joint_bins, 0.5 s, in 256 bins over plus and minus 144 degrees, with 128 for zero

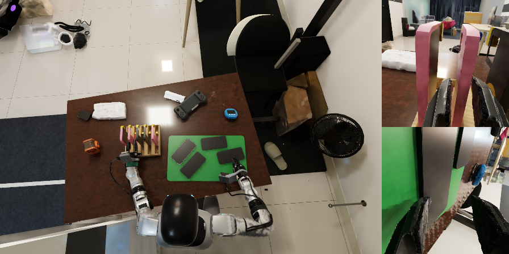R joints -1 -63 21 -5 -35 0 4, 291 -248 47, 82 20 -53, 51 14 85, 44. L joints -26 20 26 39 -16 -25 -24, 385 297 100, 99 7 12, 7 -100 1, 24. Camera 73 -29 1151, 35 1 -94, 0 -100 -1

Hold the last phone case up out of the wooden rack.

137 120 120 117 134 131 129 149 137 124 128 114 130 132 136 86
